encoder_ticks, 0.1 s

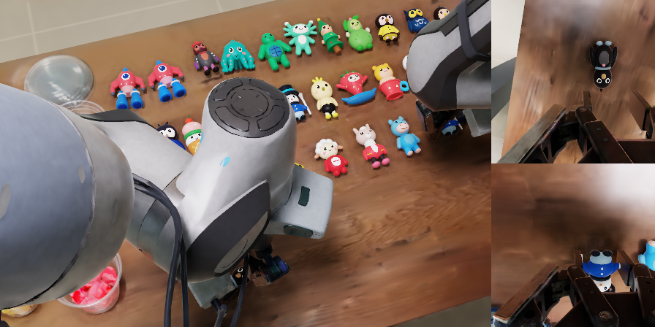R joints -10 11 -3 -152 2 164 -19, 408 -405 22, 0 0 -100, -6 100 0, 42. L joints -31 5 -21 -148 4 153 19, 274 -43 73, 0 1 -100, 96 28 0, 44. Camera -20 44 864, 47 -14 -87, -28 -96 0
1930,2171,2011,317,2074,3909,1835,42,1700,2103,1812,365,2091,3785,2269,44

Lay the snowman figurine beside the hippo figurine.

1931,2154,2009,317,2071,3892,1838,54,1700,2157,1827,349,2140,3853,2237,44
